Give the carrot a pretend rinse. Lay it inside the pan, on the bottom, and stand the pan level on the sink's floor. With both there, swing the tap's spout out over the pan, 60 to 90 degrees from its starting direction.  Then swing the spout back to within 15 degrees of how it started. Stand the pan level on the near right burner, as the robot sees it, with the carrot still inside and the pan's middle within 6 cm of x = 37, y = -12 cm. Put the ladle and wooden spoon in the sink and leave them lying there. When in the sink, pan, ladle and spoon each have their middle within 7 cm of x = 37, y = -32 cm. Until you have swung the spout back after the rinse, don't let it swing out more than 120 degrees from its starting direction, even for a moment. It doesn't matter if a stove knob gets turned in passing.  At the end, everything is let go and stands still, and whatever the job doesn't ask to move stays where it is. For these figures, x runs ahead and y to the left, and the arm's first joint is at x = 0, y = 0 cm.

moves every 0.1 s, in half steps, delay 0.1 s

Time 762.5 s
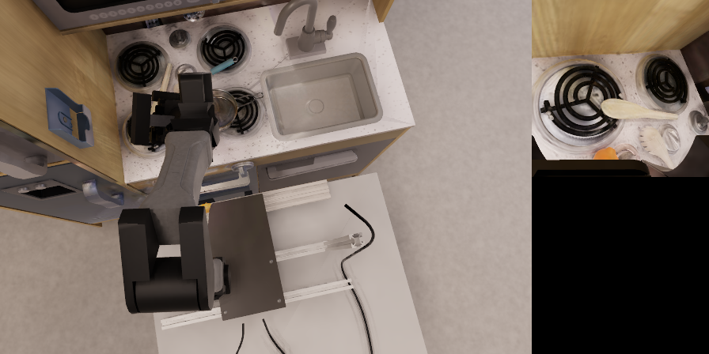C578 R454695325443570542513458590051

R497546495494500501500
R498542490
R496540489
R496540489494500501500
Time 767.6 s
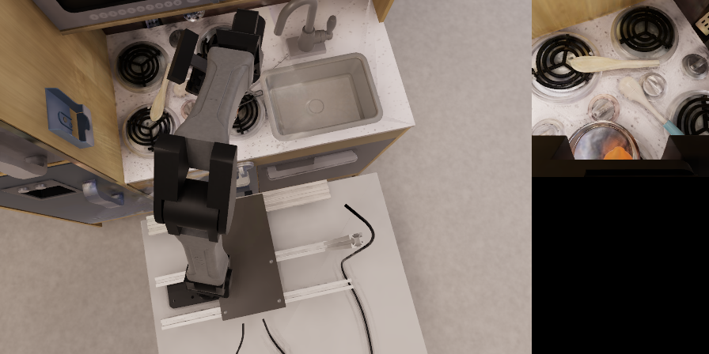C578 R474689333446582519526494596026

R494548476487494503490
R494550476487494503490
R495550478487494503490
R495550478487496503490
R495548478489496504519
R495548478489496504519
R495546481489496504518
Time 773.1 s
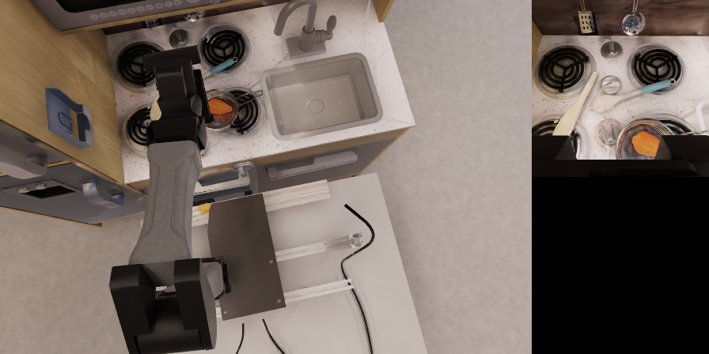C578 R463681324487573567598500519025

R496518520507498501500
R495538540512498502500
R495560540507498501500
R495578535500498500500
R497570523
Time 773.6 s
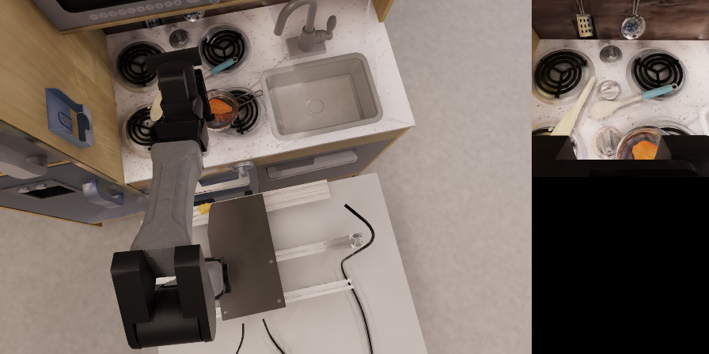C578 R463686327487571570598499519025

R496556517497498500500
R498540512497498500500
R499534507494498501500
R499532502493498499500
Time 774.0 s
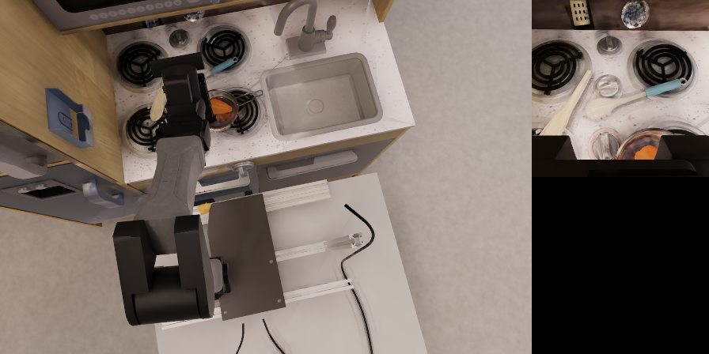C578 R463693329487571569598500519025

R498528499493498499500
R500526497493498499500
R500524497493498499500
R498524496493498499500
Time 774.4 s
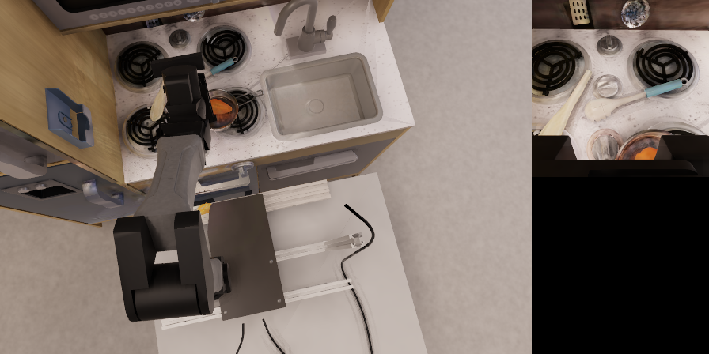C578 R463694329487571569598500519025

R500524497493498499500
R500522497493498499500
R498512499
hold
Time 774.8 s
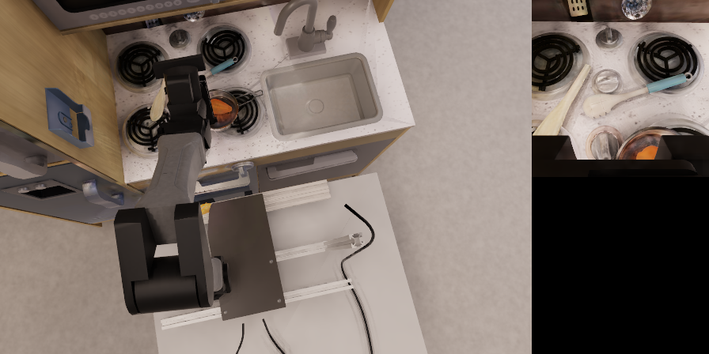C578 R463697329487573567598500519025

hold
hold
R500498500500500500476
R500498500500500500476
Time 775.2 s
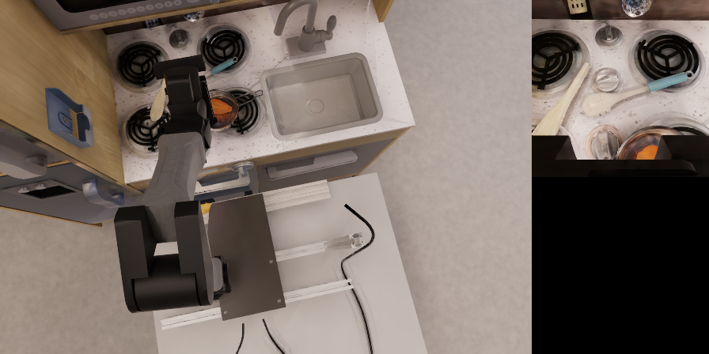C578 R463697329487574567598500519018

R504464501500500500489
R506430502500500500495
R515408504500500500495
R522394508504500501495
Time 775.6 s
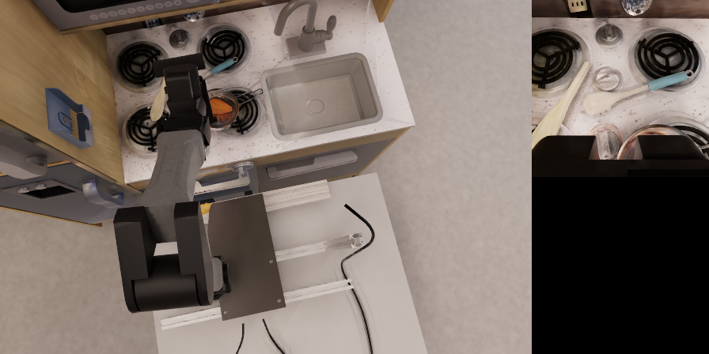C578 R463695328488575565598500519005

R520414504506498499496
R517446496
R509470489
R505476491
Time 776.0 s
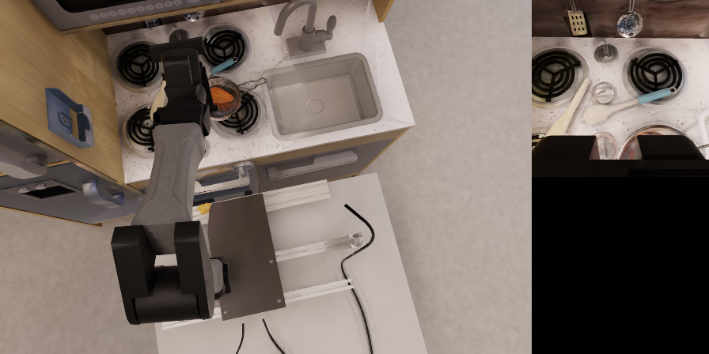C578 R464686330488574566598499519005

R504472498
R504468501506498502496
R505468504506500502496
R504470508509500502496
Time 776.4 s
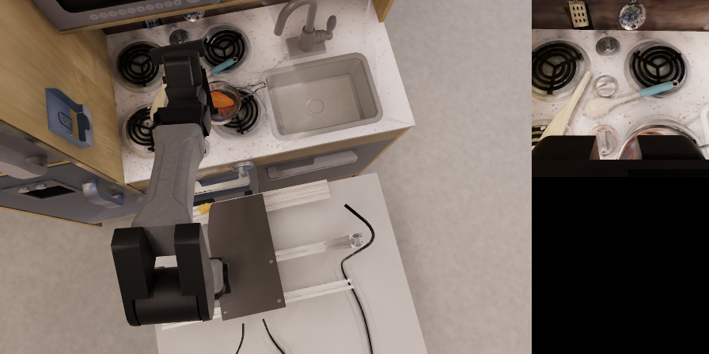C578 R465686328487576564598500520005

R501482508
R500496503
hold
hold
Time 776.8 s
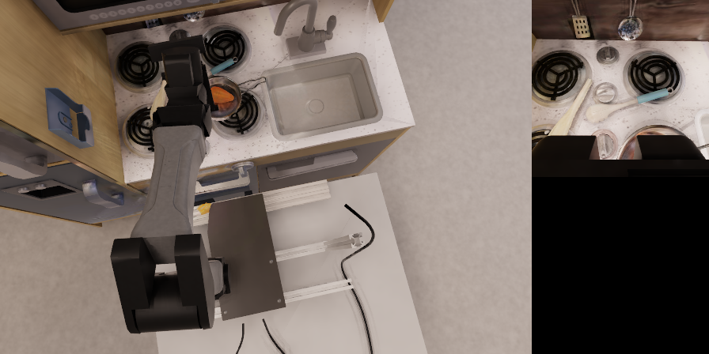C578 R465683329486573567598500520005

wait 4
R528510510
R557518519
R602532530
R627546540
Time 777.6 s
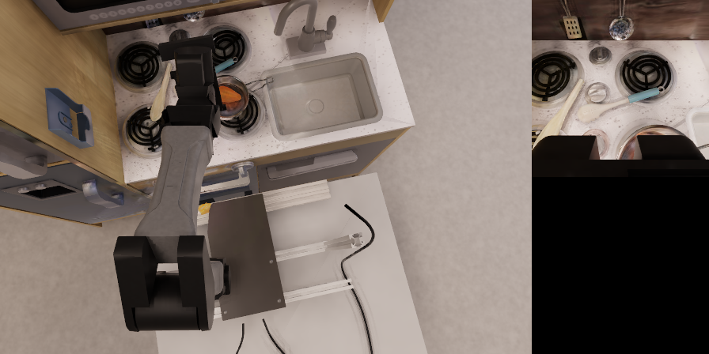C578 R471683330488573567598500518005

R639552548500492497496
R640548553503488497496
R641540562507484495496
R641536568509484495496
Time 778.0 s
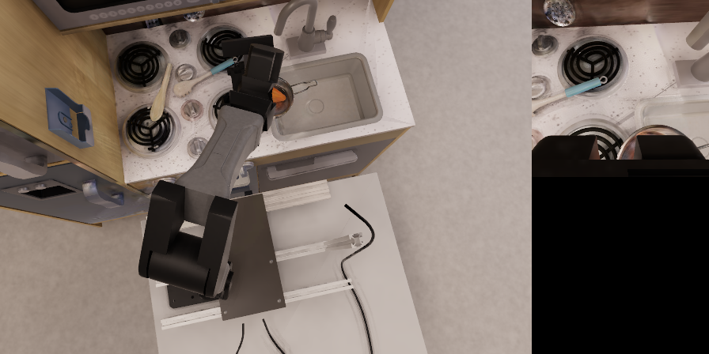C578 R496691335490575565599501514005

R634548570514486493496
R626562568515488491496
R574592543509488495496
R529614524503490500496
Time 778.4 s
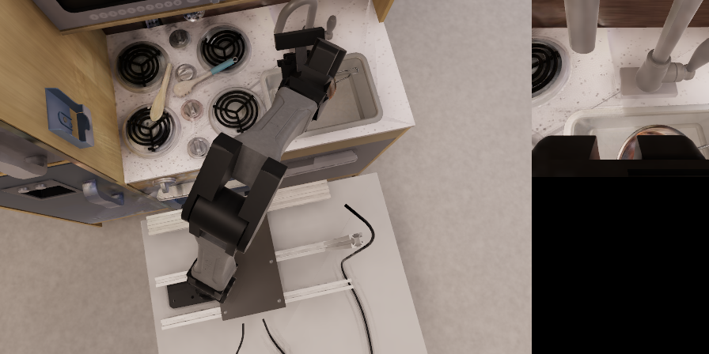C578 R520698344491572569599497515005

R498606509499490502496
R485596503497492503496
R479582491493494505496
R480572486492496504496
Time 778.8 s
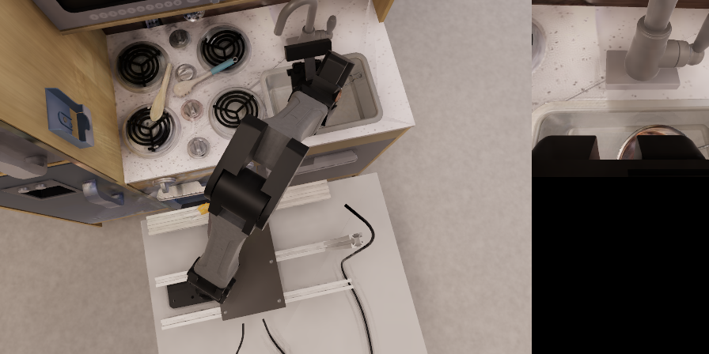C578 R523710345489571569598498518005

R482560488492498504496
R485552490493498502496
R485548490493498502496
R485546490493500502495
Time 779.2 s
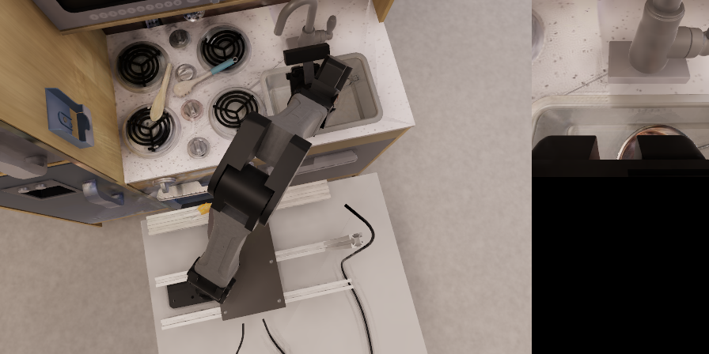C578 R523713345488572569598499519005

R486546489493500502496
R486546489493500502496
R486542489493500502496
R491526492
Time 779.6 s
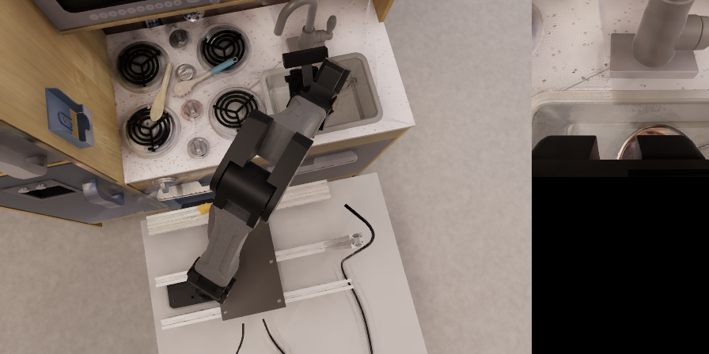C578 R522717345487572568598499519005

R494512495497500500517
R495510493496500502517
R495510493496500502516
R495506493
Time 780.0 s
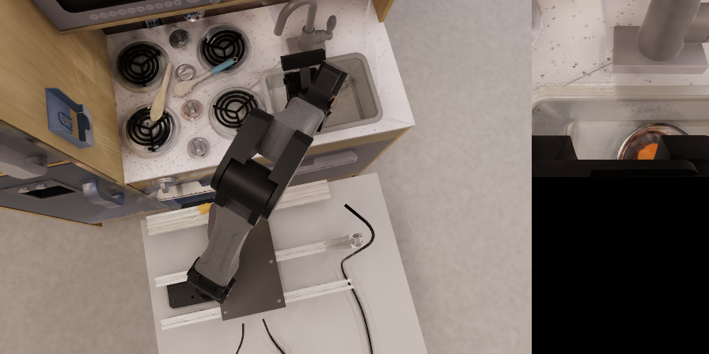C578 R522718345487572568598499519023

R497502495
R498500496
hold
hold
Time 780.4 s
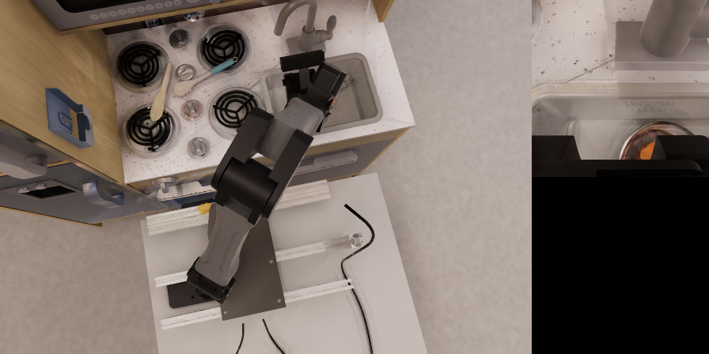C578 R521719344487573567598499519021

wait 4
R500464497
R501430498
R500392503503502500500
R503354515513504497500
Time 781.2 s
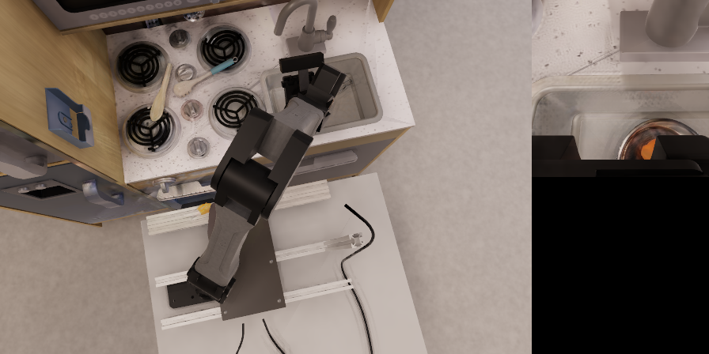C578 R520719341485576564598503519021

R498338534534514494500
R486342545549524494500
R471362544558530496507
R467380546562536497507
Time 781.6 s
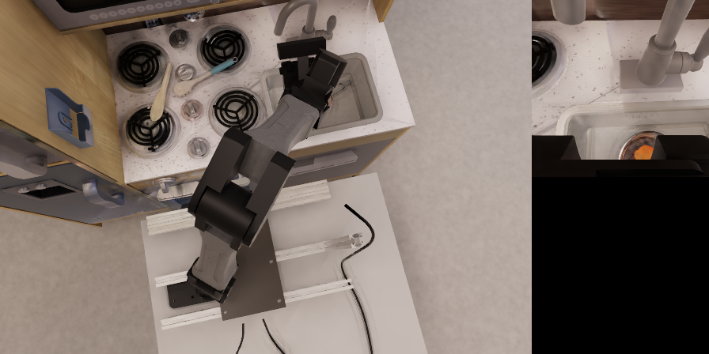C578 R517701343491568572599499514022

R474378554569538498508
R483362561576542496500
R488344565580542494505
R489332564583544494500
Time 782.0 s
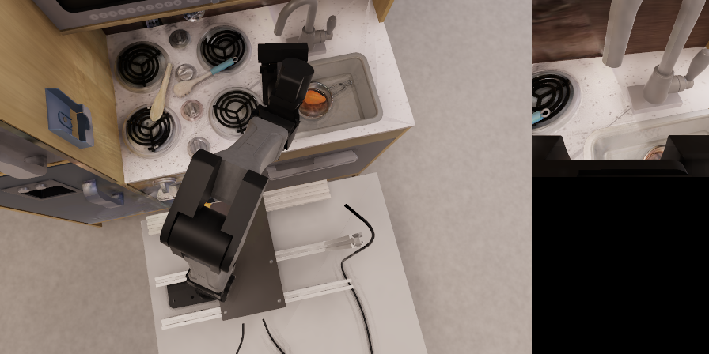C578 R509693346503552585600497498030

R491338555580540494505
R494348545575538497500
R504378529558528499500
R512402517544520500500
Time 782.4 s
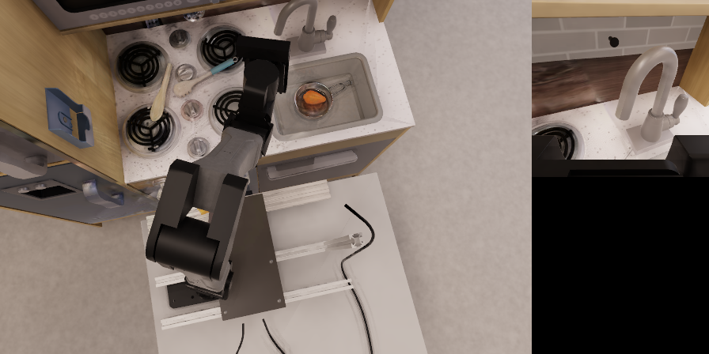C578 R504680353518527595598496482034

R516420508531514500500
R512436505524508499500
R506444502520504501500
R503446503518502500500
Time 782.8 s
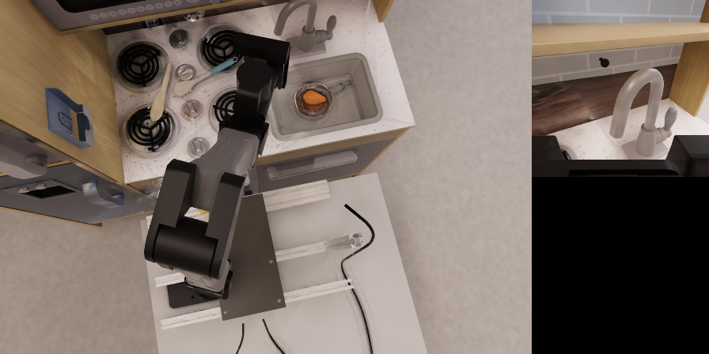C578 R506676355525519595597498475034

R502452501516502500500
R502468501511502499500
R502488501
R500504500
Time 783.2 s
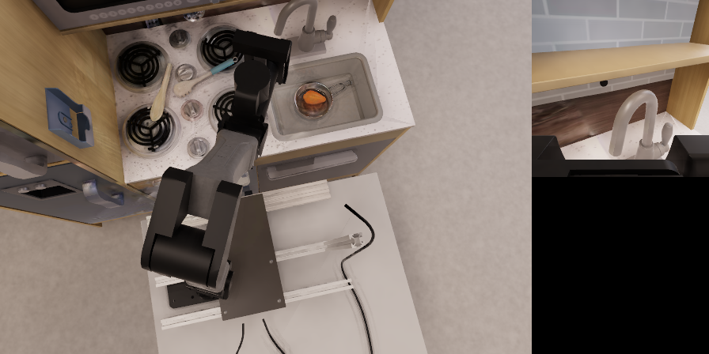C578 R506668355526510596597499474034

R498510499
R498510499
R498510499
R500508500
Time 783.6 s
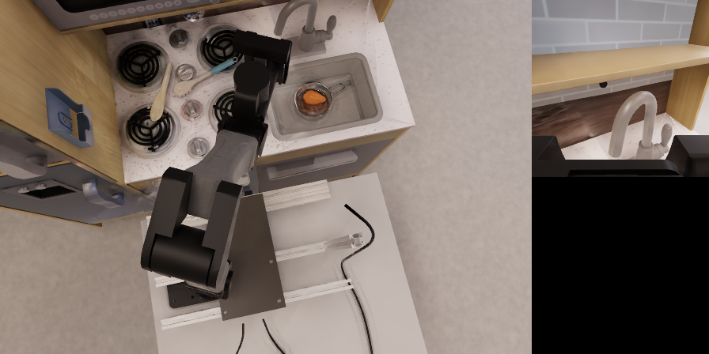C578 R506668355526510596597500474034

R500508500
R500508500
R500506500
R500506500
R500506500
R505508519494498501500
R511512540490498502500
R516512562487498503500
R520512576486498504500
R519516565487498503500
R516522550489498504500
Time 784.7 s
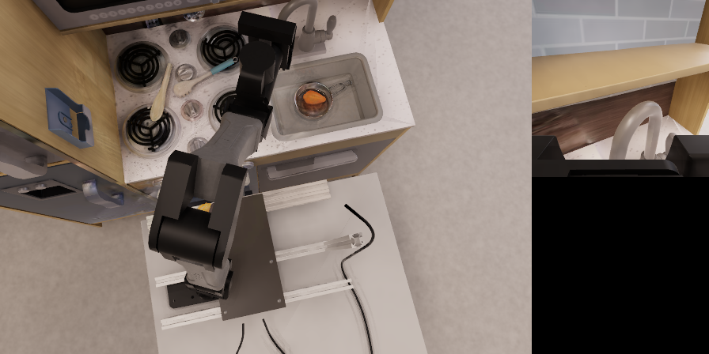C578 R509668364526513596597500474035

R523524516490498502500
R529520493490498502500
R540512476494498501500
R555510465
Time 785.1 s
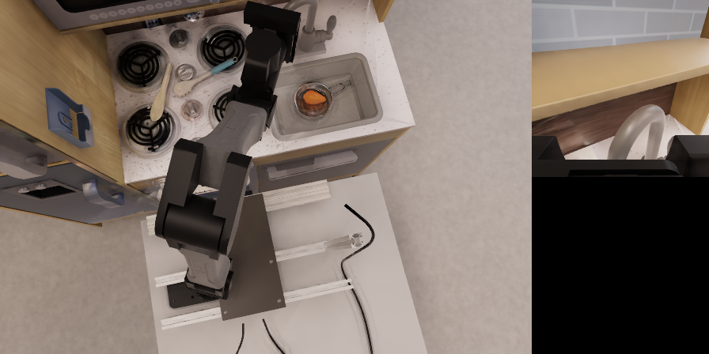C578 R511670366526516595597500474035

R563508459
R571500455
R569486466
R560478477502492494500
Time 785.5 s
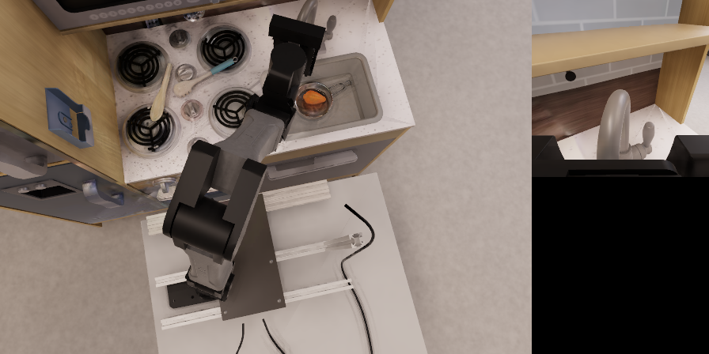C578 R522674360528519594596502471035

R549476488502490494500
R543476499502490494500
R532476508502490494500
R525478513502492494500
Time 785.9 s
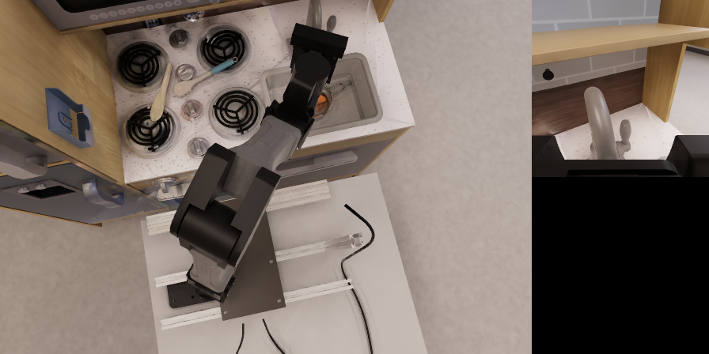C578 R530674357528519594596502471035

R518484512501492496500
R512494510498494496500
R511498509497494497500
R511500509497494497500
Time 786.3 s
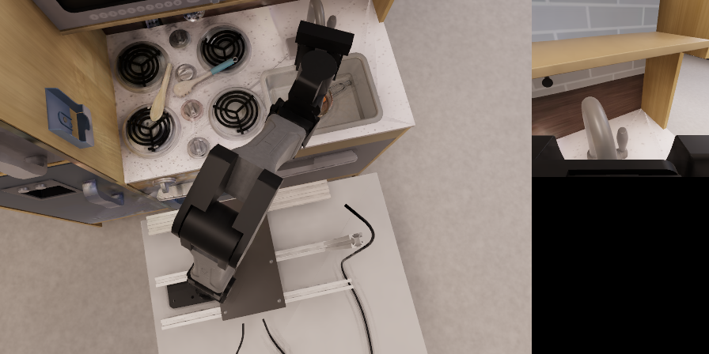C578 R531671357527517595596501472035

R511500509497494497500
R511498509
R509500508
R505504504
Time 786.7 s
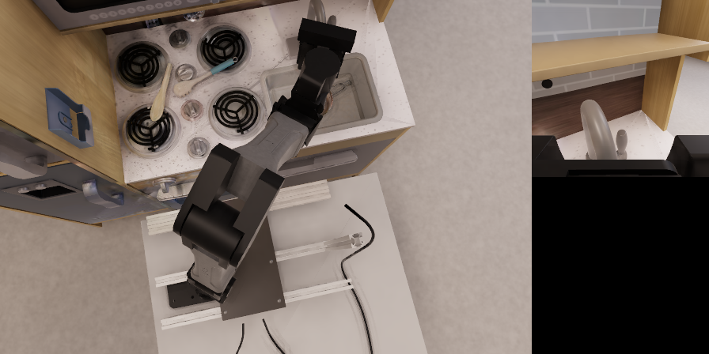C578 R532670358526517595597500474035

R502506501
R500506500
hold
hold
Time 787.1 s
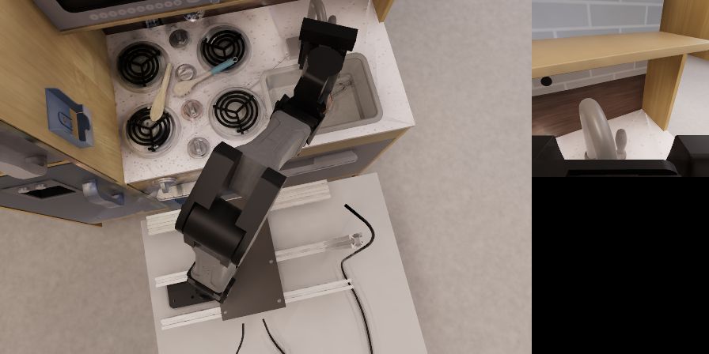C578 R532671358525519595597500475035

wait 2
R484498500
R469498500
R448498504
R429498504
R415498505
R415492505504506501500
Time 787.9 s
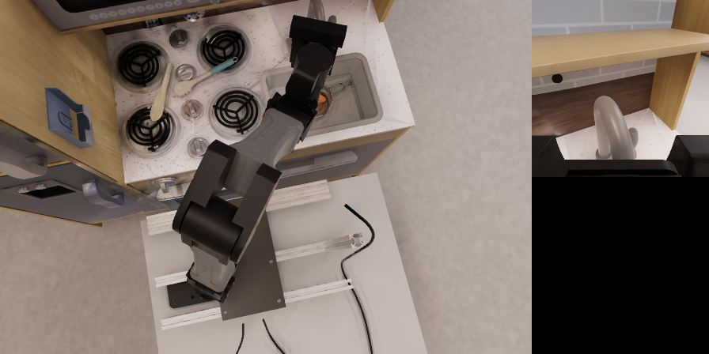C578 R526673360522520595597499477035

R425478513508508499500
R434468520510510500500
R450462523513510500500
R463462526513510500500
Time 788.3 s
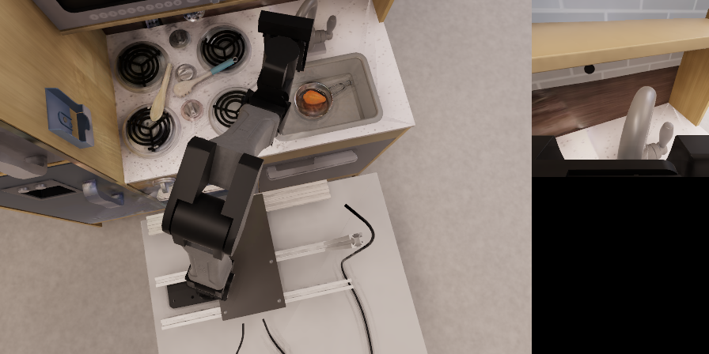C578 R513676364521523595598498479035

R477462525513510500500
R484462526513510500500
R490472518510508503500
R494484511507508504500
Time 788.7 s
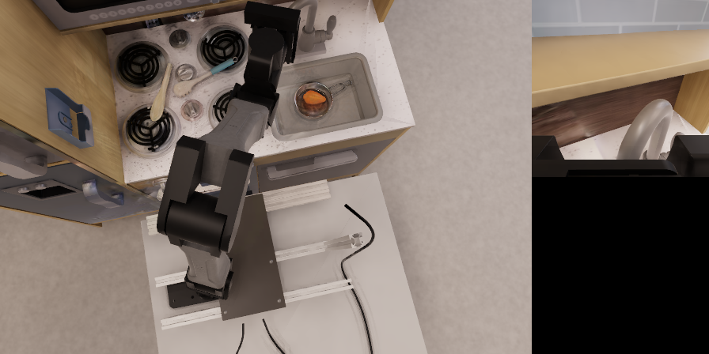C578 R510673367523520595597497477035

R495492506505506504500
R493494505505506504500
R493492505505504504500
R493492505505504504500
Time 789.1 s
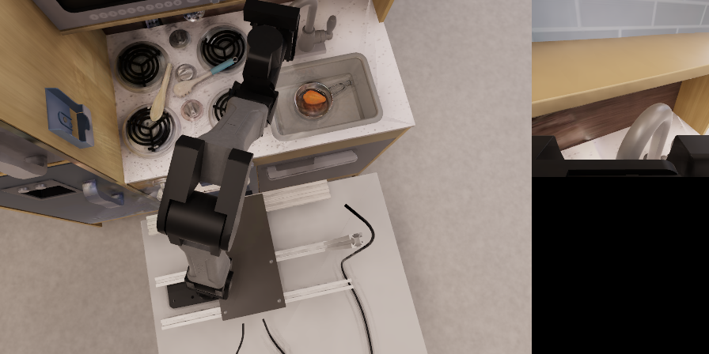C578 R510672368524520595597498476035

R493492505506504502500
R495492503
R497492503
R499492502
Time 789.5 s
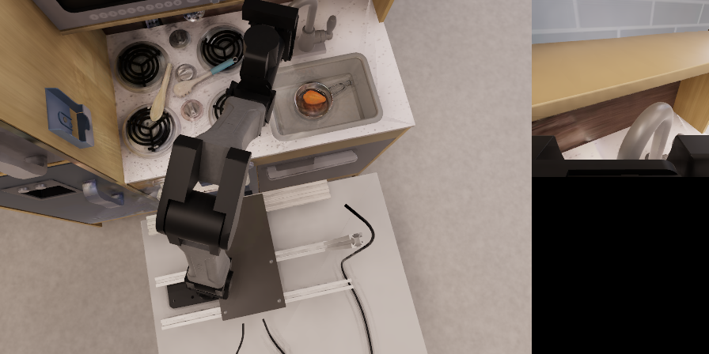C578 R509672368525519595597499474035

R500494500
hold
hold
R500504497
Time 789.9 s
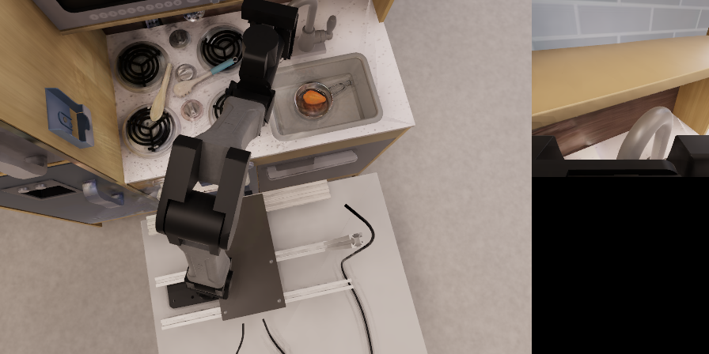C578 R509671368526517595597500474035

R500506497
R500506497
R500508497
R492508465494498501500
R487508434492498501500
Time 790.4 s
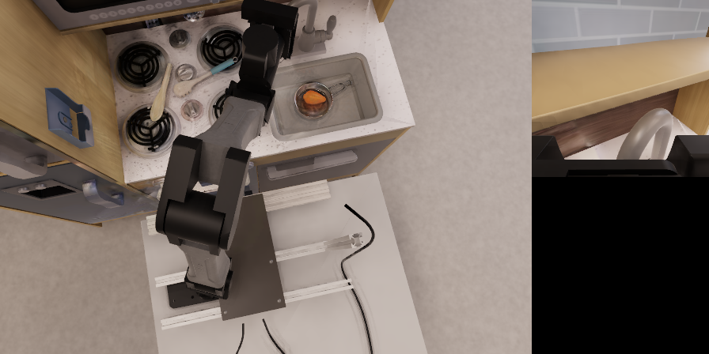C578 R509670368526517595597500474035

R483532408476486501500
R485532399466474500500
R503542414456464500500
R524570421446460499500
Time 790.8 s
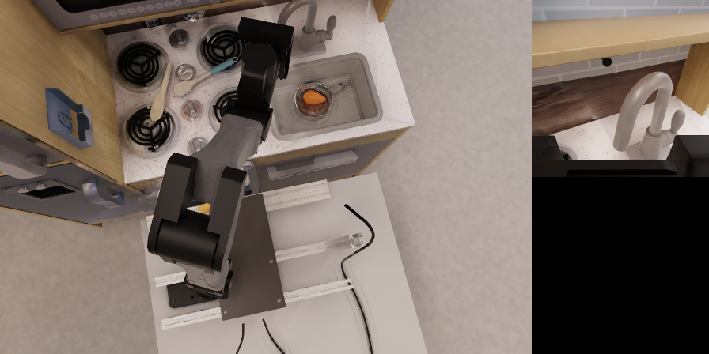C578 R507676358520527594598499479035

R527596426436456502494
R522598433433452502494
R520594444435450503494
R520598441435450506500
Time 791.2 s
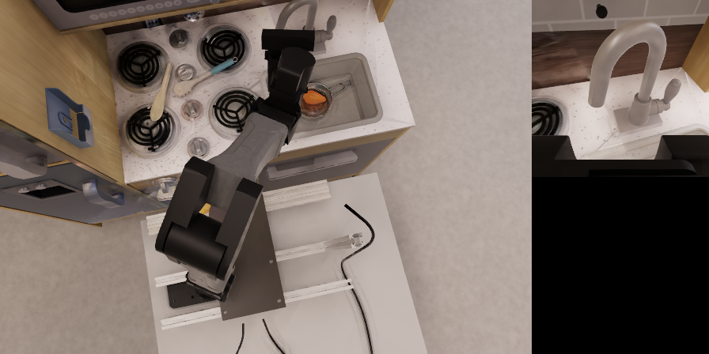C578 R514686349507550586600495495027

R522588448444458505500
R524572458454464506500
R510544466469474506500
R498520475481482505500
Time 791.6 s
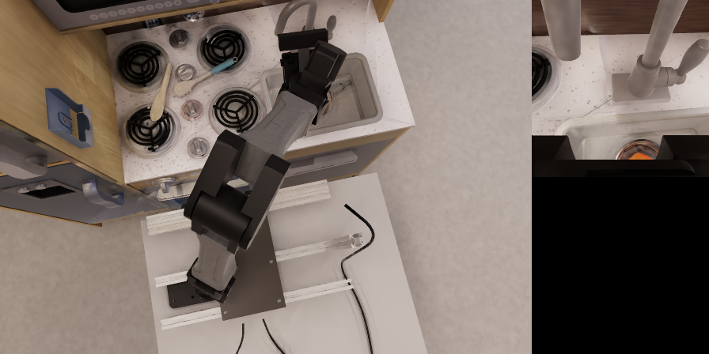C578 R520698346493569572599497512026

R491504477489488504500
R494498485493490505500
R498494490497492503500
R498492493497494503500
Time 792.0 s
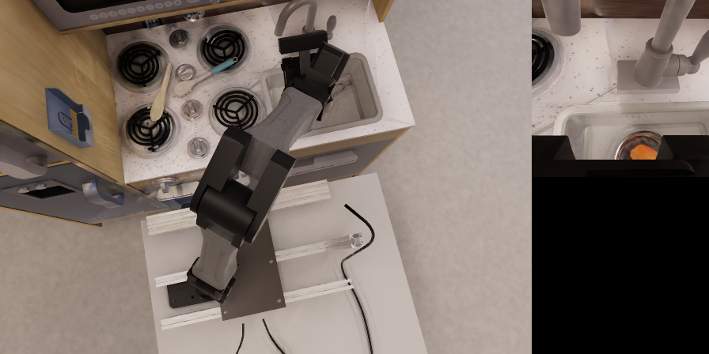C578 R520701343489573567599499517026

R502494494
R502496494
R503498497
hold
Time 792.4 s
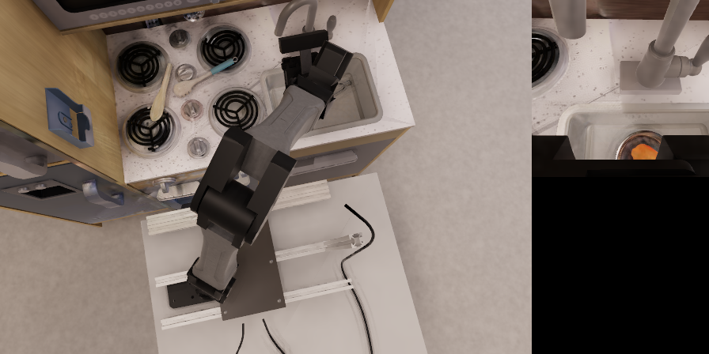C578 R520700343487573567598500519026

hold
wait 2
R506516515507500495500
R511532527512500495500
R511562525509500495500
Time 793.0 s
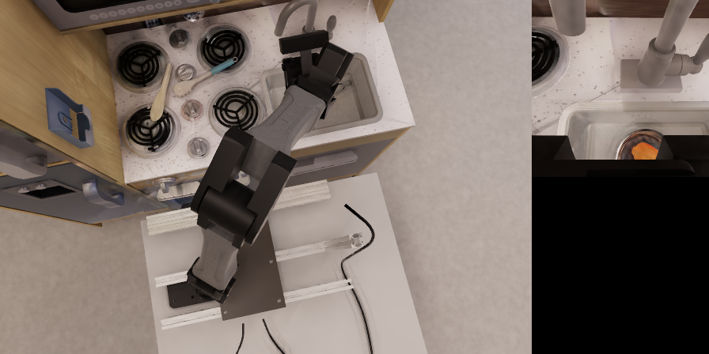C578 R520700343487573567598500519026

R503584515
R496584502501500498500
R491574495
R496552499501500498500
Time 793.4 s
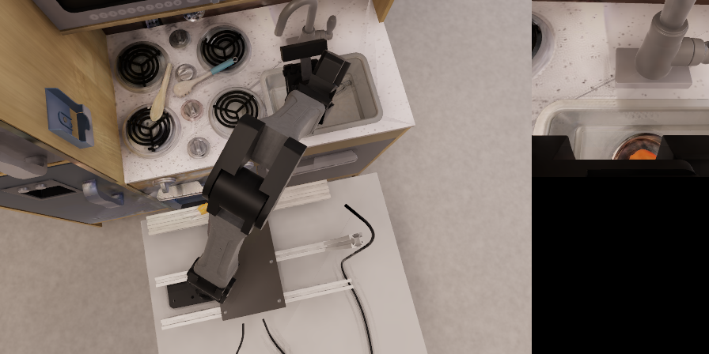C578 R521711345487573567598499520026

R497536500
R494530498501500498500
R491532492499500502500
R490530490
